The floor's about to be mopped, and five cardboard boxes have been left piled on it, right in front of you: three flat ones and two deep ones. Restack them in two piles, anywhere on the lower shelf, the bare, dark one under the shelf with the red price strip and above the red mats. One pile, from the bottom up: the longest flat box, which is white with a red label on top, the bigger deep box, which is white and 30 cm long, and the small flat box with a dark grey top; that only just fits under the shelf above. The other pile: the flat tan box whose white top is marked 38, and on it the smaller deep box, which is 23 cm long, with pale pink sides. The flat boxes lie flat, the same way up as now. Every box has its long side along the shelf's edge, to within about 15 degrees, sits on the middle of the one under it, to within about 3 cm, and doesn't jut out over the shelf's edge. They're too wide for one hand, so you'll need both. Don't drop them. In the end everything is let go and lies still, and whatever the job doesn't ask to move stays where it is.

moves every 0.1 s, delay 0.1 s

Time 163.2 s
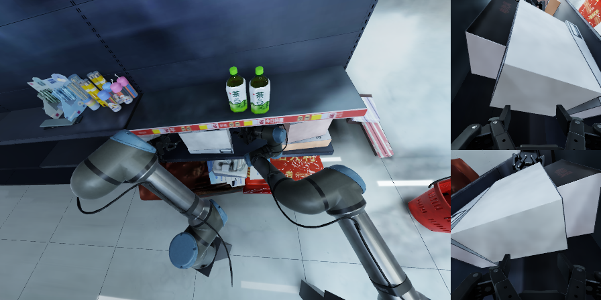C557 R472692411417522551500408540081 L386693408577529557501589454078

R498499488501499503500 L499498484501500498500
R498498488500499503500 L499499484501500498500
R499497488500499504500 L500498484501500497500
R500497488500500505500 L500497484501500497500
R503489483501499509500 L500490481502500495500
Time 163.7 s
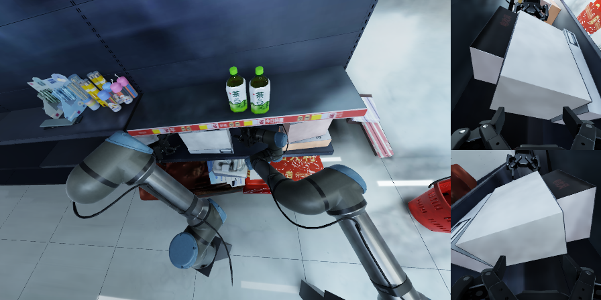C557 R472692406416517551505408539088 L385693401578525557504589455088

R507483478502499512500 L500483478502500493500
R511478474502499516500 L500478476503500491500
R512476473503499517500 L499477475503500491500
R513475471503498518500 L499477473503500490500
R514477470502498518500 L499475471503500490500
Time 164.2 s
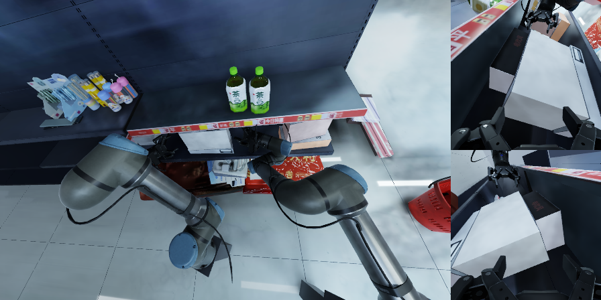C557 R476682395413496550524410535088 L386685390581513558516589458088

R515476469502498519500 L499475470503500489500
R515475469502499519500 L500475470503500489500
R512482476502499515500 L499481477503500491500
R507488483501499510500 L500487484502500494500
R502494492500499505500 L499494493
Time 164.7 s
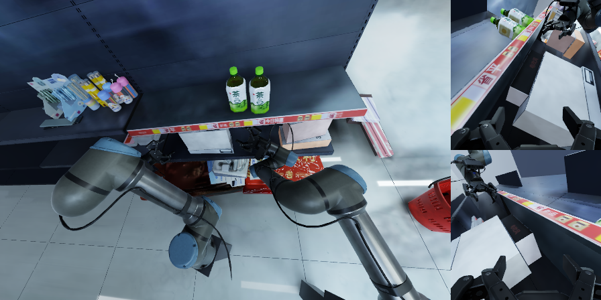C557 R482671382417471547547418533088 L385675378582497558530587462088

R500499496 L500497497
hold
hold
hold
hold
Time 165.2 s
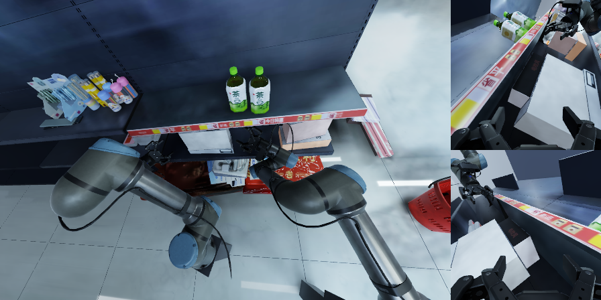C557 R482671381417469547549420533088 L385674376581496558532587462088

hold
hold
hold
hold
hold
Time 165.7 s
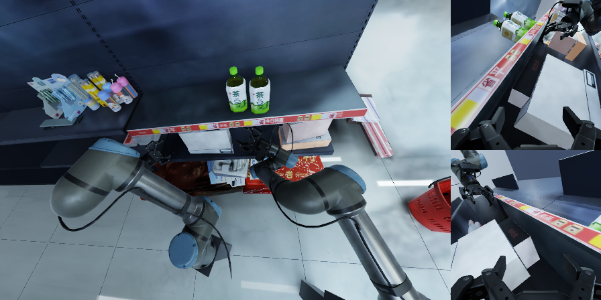C557 R482671381417469547549420534088 L385674376581496558531587462088

hold
hold
hold
hold
hold
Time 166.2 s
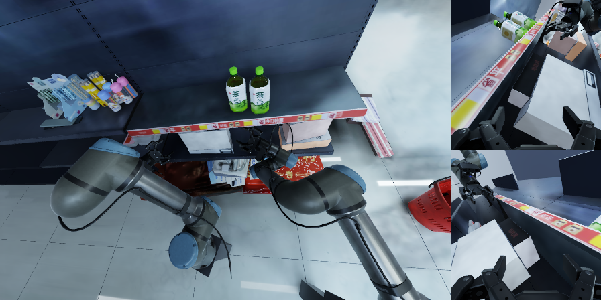C557 R482671381417469547549420534088 L385674376581496558531587462088

done
